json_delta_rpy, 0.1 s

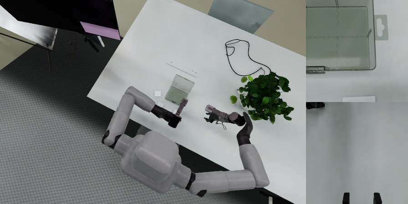R 429 -239 98, 0 47 -88, 100 0 0, 32. L 344 -30 18, 34 -1 -94, 0 -100 0, 62. Camera 86 38 1271, 21 11 -97, 45 -89 0

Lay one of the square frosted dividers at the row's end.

{"right": {"grip": 0.46}, "left": {"position": {"x": 0.1, "y": 0.0, "z": 3.3}, "grip": 0.89}}
